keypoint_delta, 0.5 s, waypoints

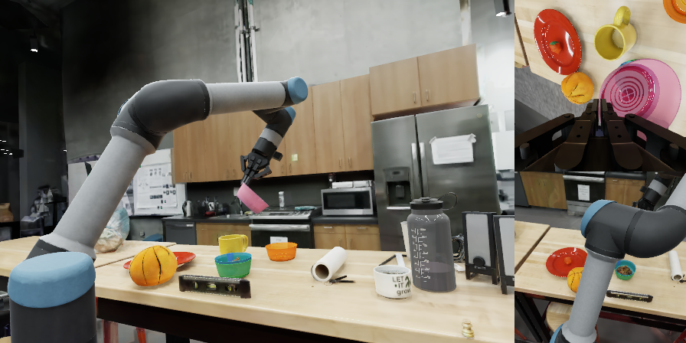R -38 -20 1024, -56 82 -9, 79 50 -35, 3. Camera 274, 0 -5 100, 100 8 0

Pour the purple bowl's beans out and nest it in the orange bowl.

R502547538544526484540514486
